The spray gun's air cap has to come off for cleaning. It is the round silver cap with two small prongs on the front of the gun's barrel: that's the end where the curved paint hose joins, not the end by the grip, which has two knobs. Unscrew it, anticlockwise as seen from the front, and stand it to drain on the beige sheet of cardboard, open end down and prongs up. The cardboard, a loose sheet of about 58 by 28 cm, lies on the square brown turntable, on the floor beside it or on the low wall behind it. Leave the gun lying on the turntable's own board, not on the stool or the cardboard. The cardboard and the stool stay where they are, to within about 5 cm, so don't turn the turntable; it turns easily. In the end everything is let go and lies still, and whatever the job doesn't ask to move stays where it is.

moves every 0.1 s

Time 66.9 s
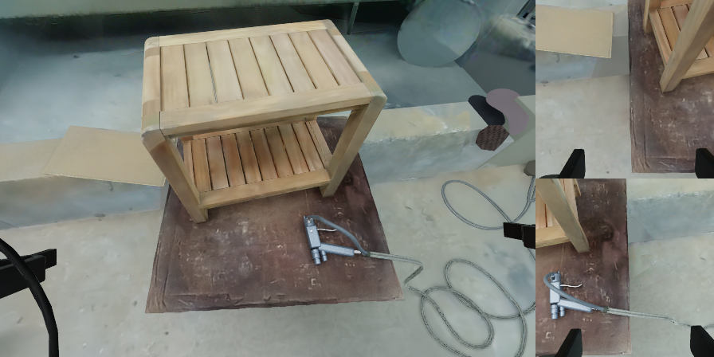C559 R595584279496588548600502505088 L416582267496587549600502504087

R492512502500500500462
R483525505501500500462
R472541508502499500463
R468548510502499500479
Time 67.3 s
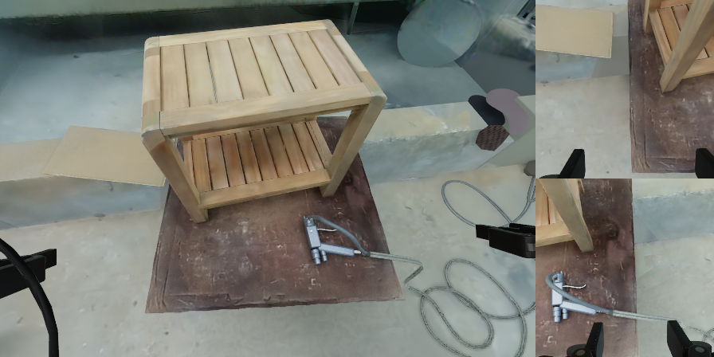C559 R588594281496587549600502505053 L416582267496587549600502504087

R463555510502499500494
R461556511
R460558510502500501500
R460558510502499501500
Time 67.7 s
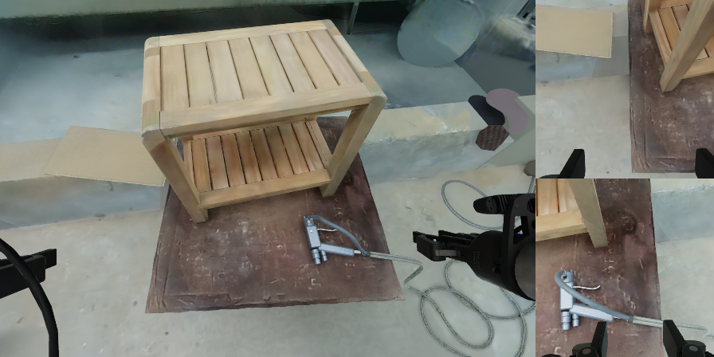C559 R574615284495586551600503506050 L416582267496587549600502504087

R459558509
R458557510502499500500
R458557510
R459557509502500500500
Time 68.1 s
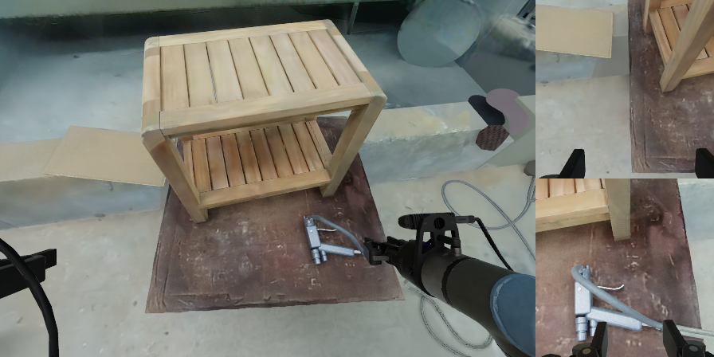C559 R559636288494585553600503507050 L416582267496587549600502504087

R458557508502499500500
R458557508
R460553507
R464549506501500500500
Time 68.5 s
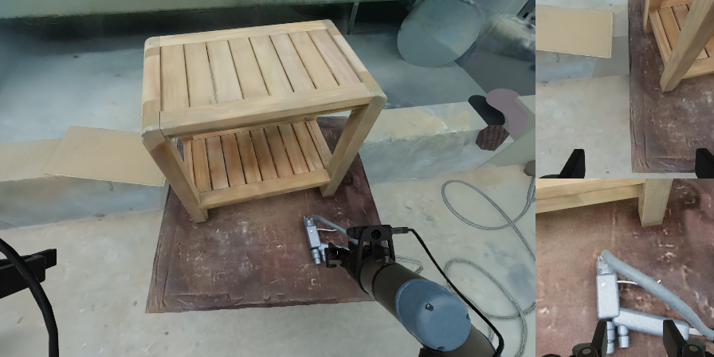C559 R543656291493584555600503508050 L416582267496587549600502504087

R471538504
R478530504502500500500
R489515502
R496507501
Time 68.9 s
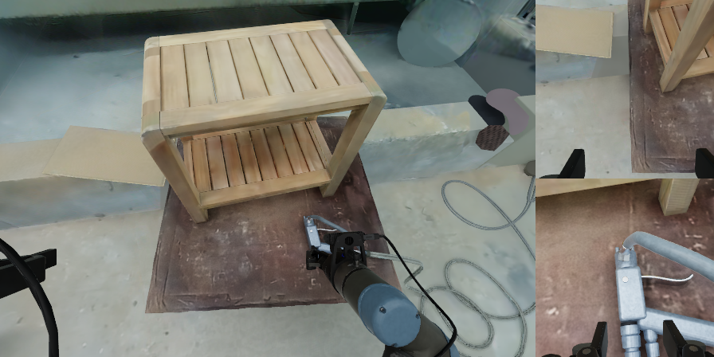C559 R536665292493582556600503508050 L416582267496587549600502504087

hold
hold
R499508506501498500500
R499517512503497500500
R499525518504497500500
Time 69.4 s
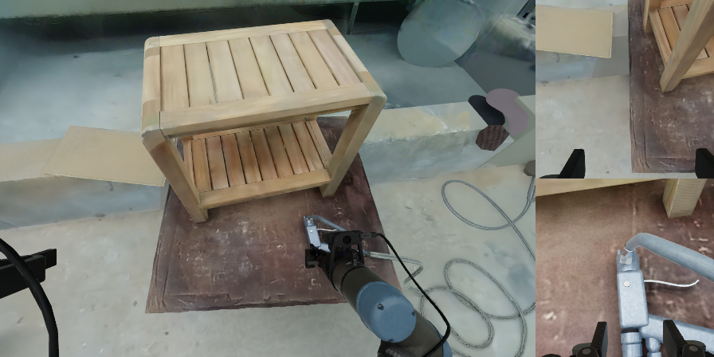C559 R536669295491581558599503511050 L416582267496587549600502504087

R499526518504497500500
R498525519503497500500
R497523518503497500500
R497520516
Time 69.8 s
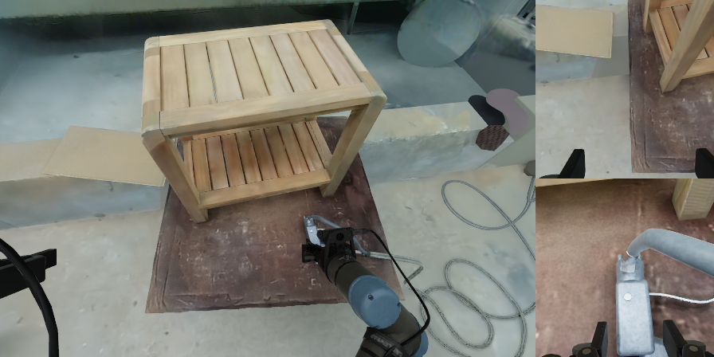C559 R535678302489579561599503514050 L416582267496587549600502504087

R498518513
R498515511
R498514511
R499508507
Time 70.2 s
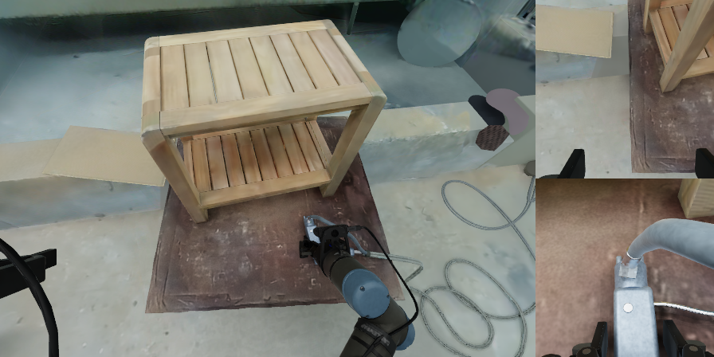C559 R534683306489578561599502514050 L416582267496587549600502504087

R499503503
hold
hold
R500500500500500500460
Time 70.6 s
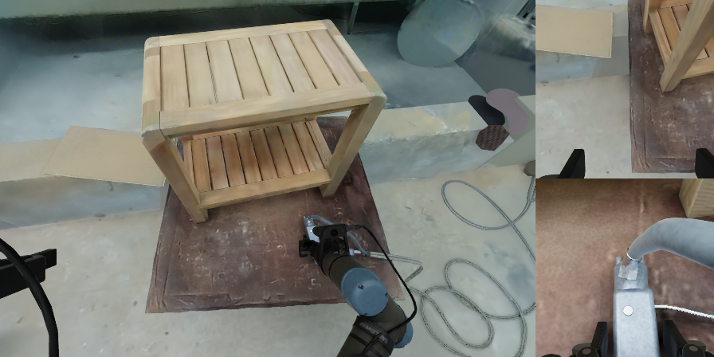C559 R534684306489578561599502514049 L416582267496587549600502504087

R500500500500500500460
R500500500500500500460
R500500500500500500465
R500500500500500500465
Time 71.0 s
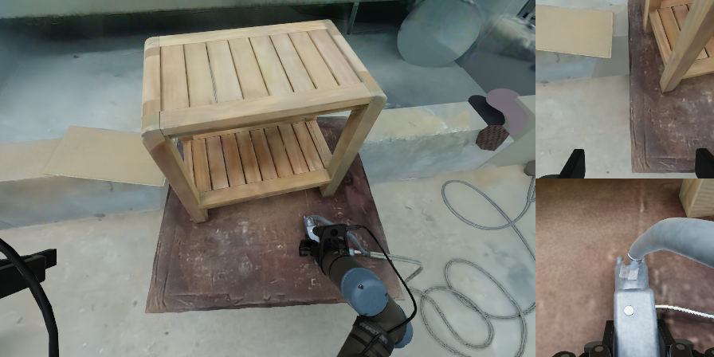C559 R534684306489578561599502514036 L416582267496587549600502504087

R500500500500500500465
R497487500501499500490
R494474500502498500490
R472470497505491500490 L502514506496498495463
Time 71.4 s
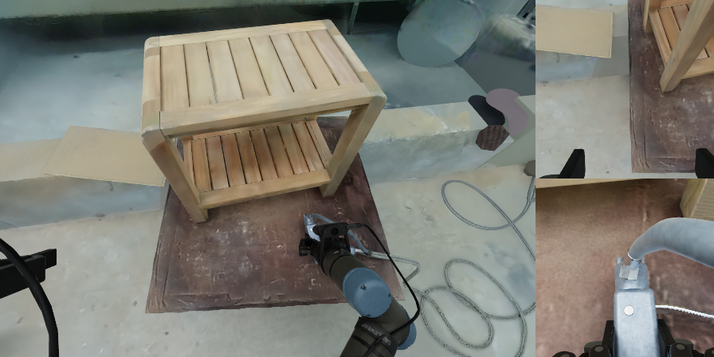C559 R533679306488578562599502517036 L416582267497587548600501504087

R452477495508485500490 L504528512493496490463
R435485493509479499490 L506546519488494483464
R434488493510479499490 L507553522486493479481
R432490492509478499490 L508560526484492476500
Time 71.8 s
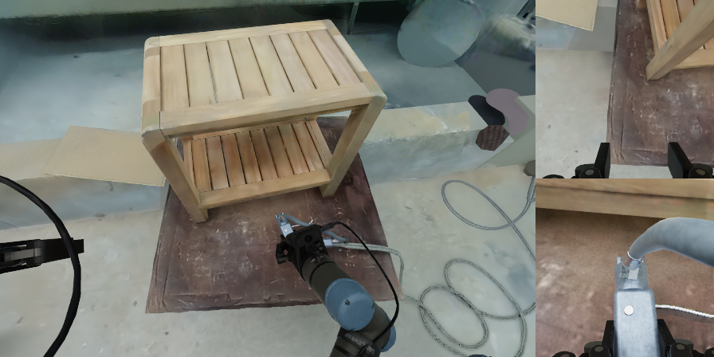C559 R511673303473571566591498540036 L418598274513593535597481513050

R432491491509479499490 L508560527484491476500
R431490491509479499490 L508560527483491476500
R431490491509479499490 L508559527483491476500
R432489491509479499490 L507557528483492476500
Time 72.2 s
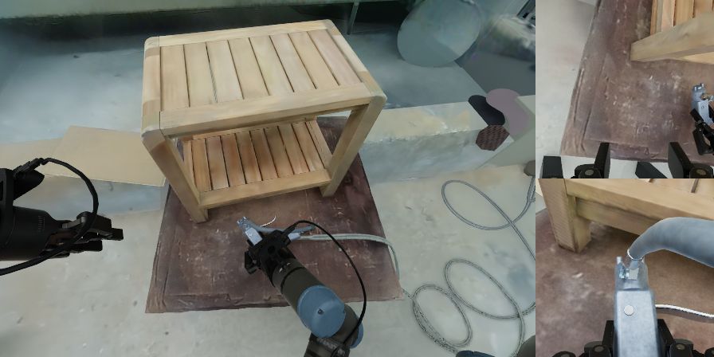C559 R486669300456564564577491563036 L421620284539590518585457531051

R432488491509480499490 L507556528484492476500
R432488490509480499490 L507555528484492476500
R432488490509481499490 L507554528484491477500
R438489491508482499490 L506550527484492478500
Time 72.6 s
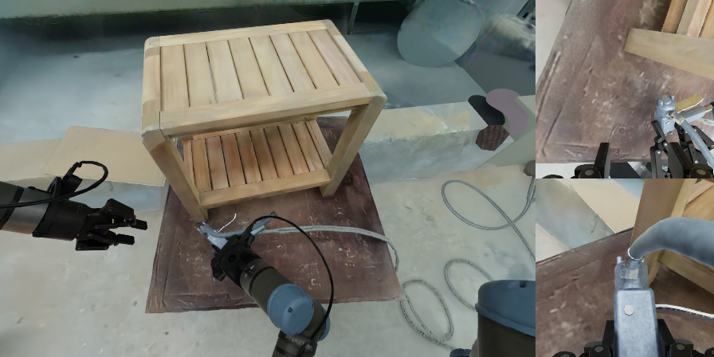C559 R461665296442558558559481578036 L423640294563577506565442549051

R443490492507484499490 L506546525485492480500
R456492494505487500490 L504536520489494484500
R465495494504490500490 L503528516491495487500
R482498497502495500490 L501514508496498493500
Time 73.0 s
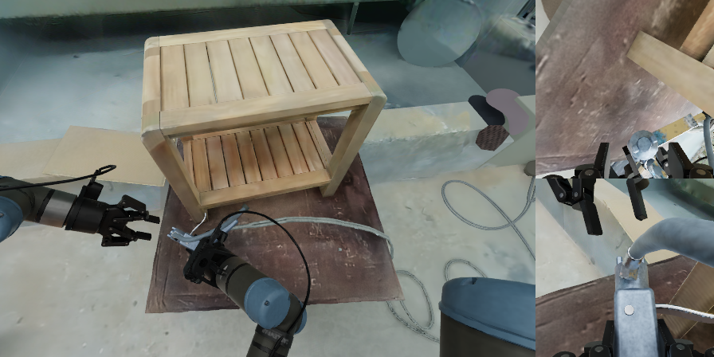C559 R446662294434554551547476585036 L425653301577564501549439562051

R492499499 L500506504498499497500
hold
hold
hold
L508501498
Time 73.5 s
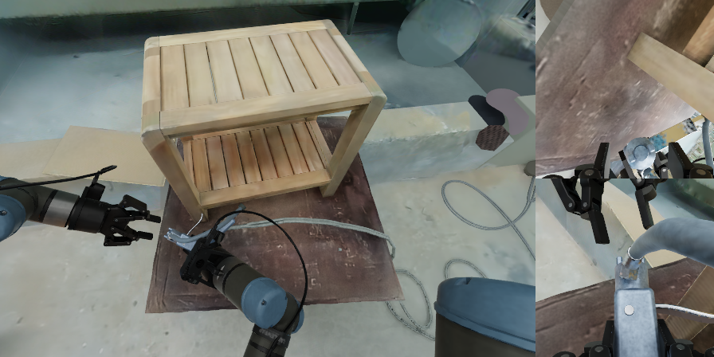C559 R445662294433554551546476586036 L425654301578563501548439563051

L516503496500500501500
L522504493
L521505493
L518505493
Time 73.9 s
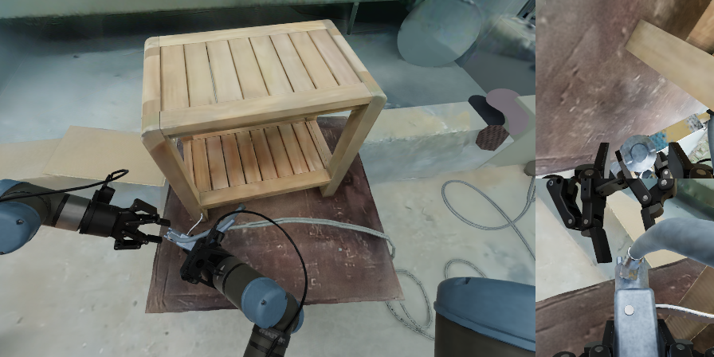C559 R445662294433554551546476586036 L432655299577563501549439563051

L516505493
L509503496
L505501498
hold
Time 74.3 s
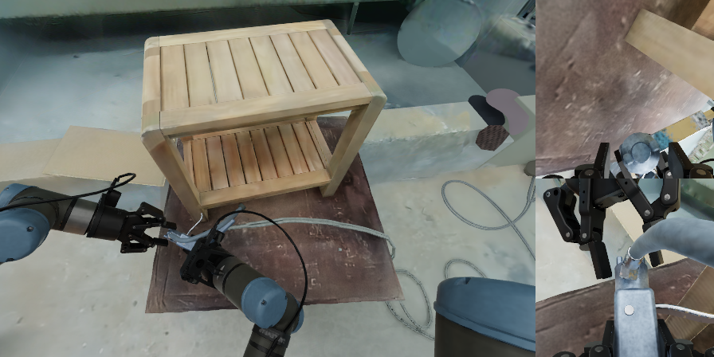C559 R445662294433554551546476586036 L435656298577563501549439563051

hold
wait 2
L500500500500500500460
L500500500500500500460
L500500500499500500460
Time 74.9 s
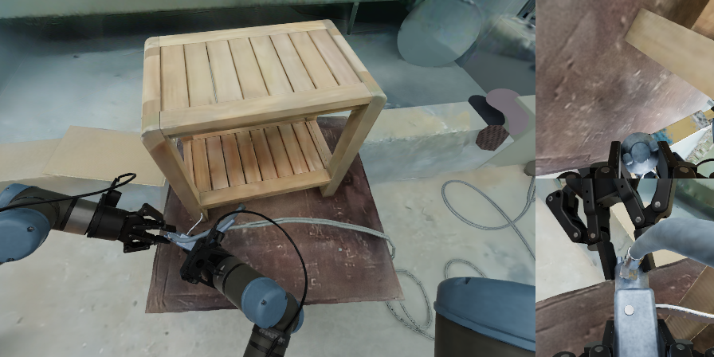C559 R445662294433554551546476586036 L435656298577563501549439563032

L500500500499501500468
L500500499492498503469
L500500499486495506469
L500500500481493509469
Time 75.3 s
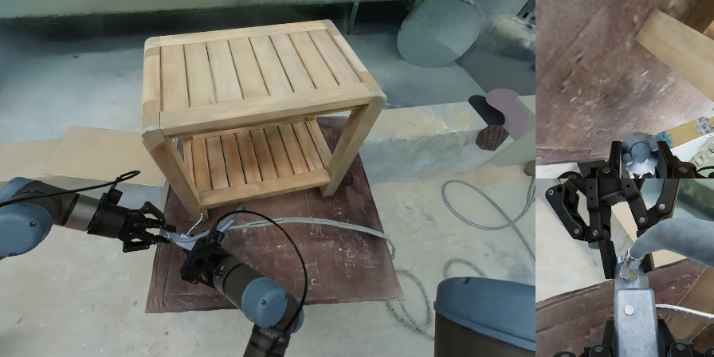C559 R444662294433554551546476586036 L435656298574567497549449571032

L500500500481494509490
L500500500481494508490
L500501500481493508490
L500501500481493508490
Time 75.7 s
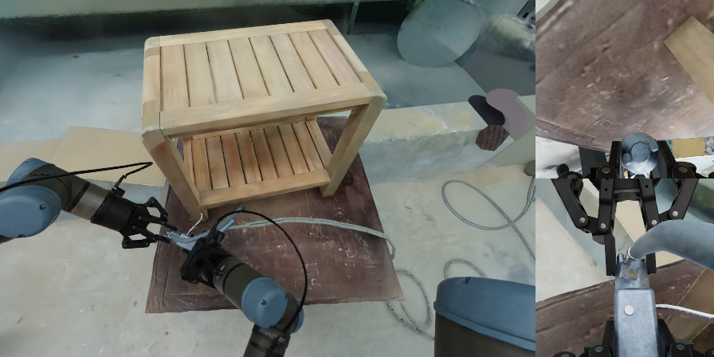C559 R444662294433554551546476586036 L435656298568572486546473584032

L500501500481493509490
L500500500481494508490
L500500500481494508490
L500500500481493508490
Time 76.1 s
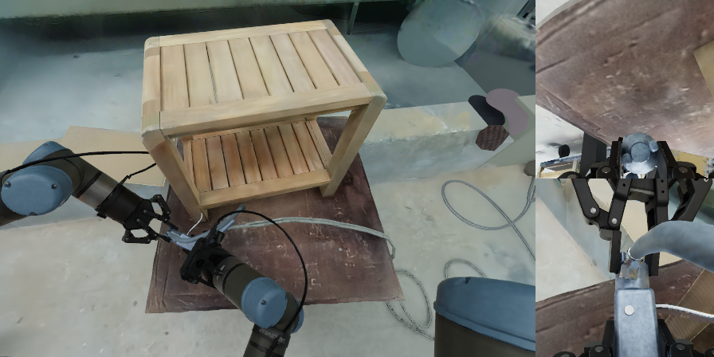C559 R445662294433554551546476586036 L435656298561574473541499591032

L499501500481493509490
L499501500481493508490
L499501500481494508490
L499500500481493508490
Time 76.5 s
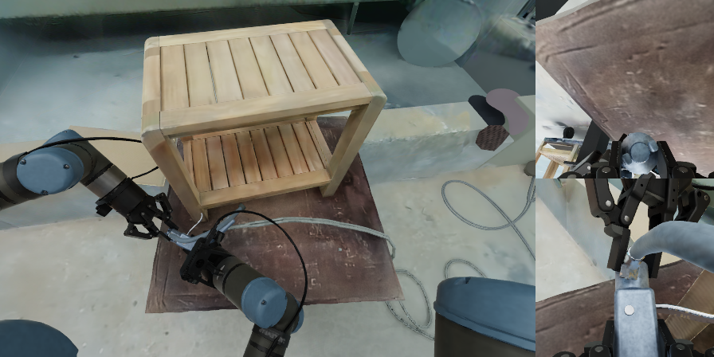C559 R445662294433554551546476586036 L435656298557572461531526592032

L499500500481494509490
L499501500481493509490
L499501500481494508490
L498501500481493508490
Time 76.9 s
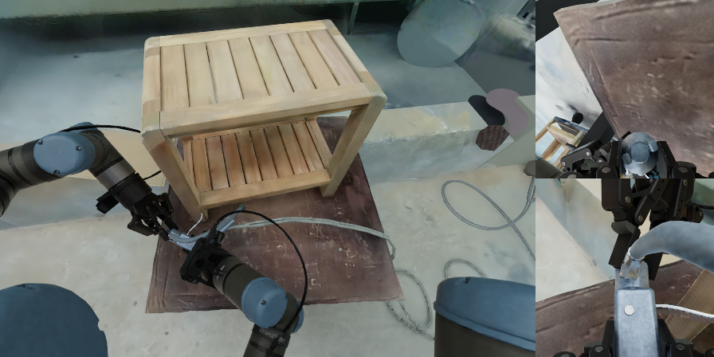C559 R445662294433554551546476586036 L435656298553567448519550585032

L498500501481493508490
L498500501480493509490
L498500501480494508490
L498500500481494508490
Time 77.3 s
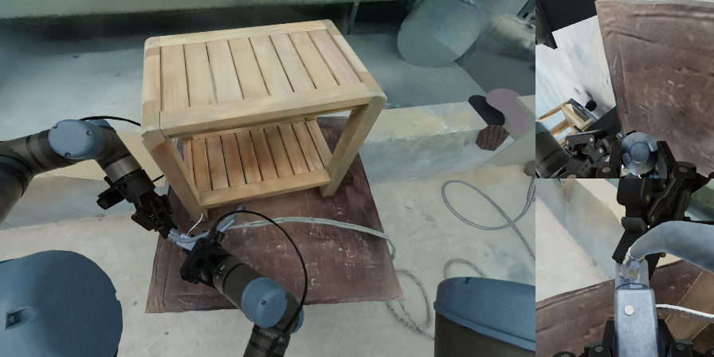C559 R445662294433554551546476585036 L434656299551558437506571570032

L498500500481494508490
L498500500481493509490
L498500501481493509490
L497500501488496506490
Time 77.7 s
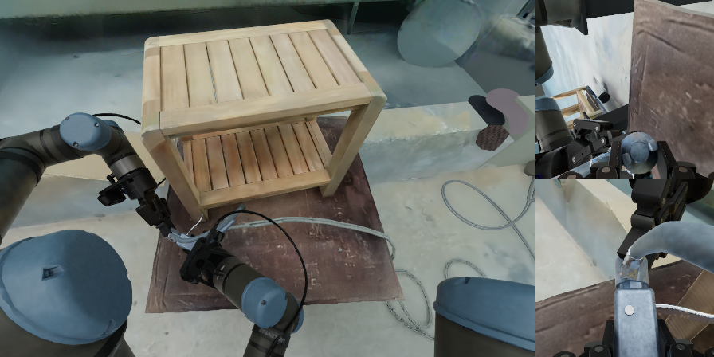C559 R445662294433554551546476586036 L433656299551548429493585552032

L496500502495499502490
L493499503
L490498504
L488497505
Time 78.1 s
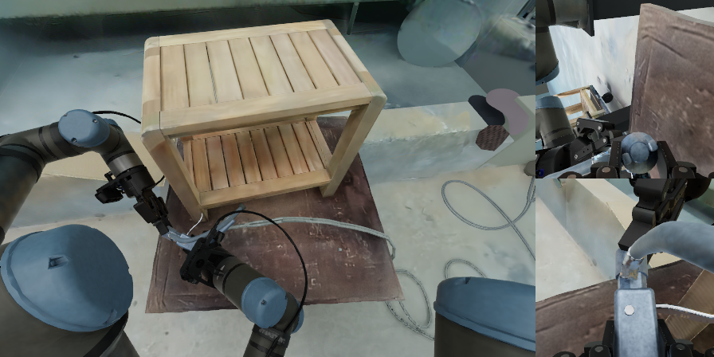C559 R445662294433554551546476586036 L431655300551547428492586551032

L489497505
L493499503
L497500501
hold
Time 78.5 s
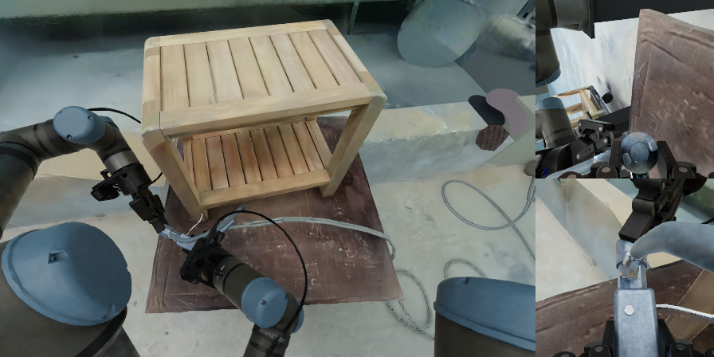C559 R445662294433554551546476586036 L429654301551547428492586551032

hold
L486500507501501500490
L474500515502502501490
R505509498495501498490 L465513534509509504490
R510519497489502495490 L465525546515515507490
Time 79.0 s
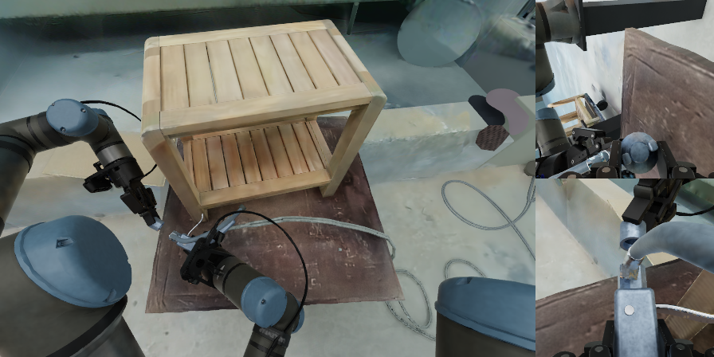C559 R445664294435557549546478586036 L420657309545554428493582557032

R518526493481504492490 L465535555520520509490
R521526490476505491490 L465534556520520509490
R520524487477505492490 L466535556519520509490
R517524486480504493490 L465534557519520509490
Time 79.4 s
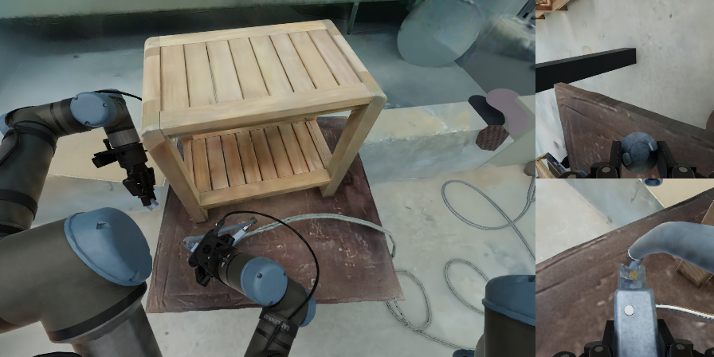C559 R453674290444576534549497587036 L407670330520575437502564577032

R509523490489502496490 L465534557519520509490
R504523496495501498490 L465532558520520509490
R500522500 L466532559520520509490
R501521500 L466531559519520509490
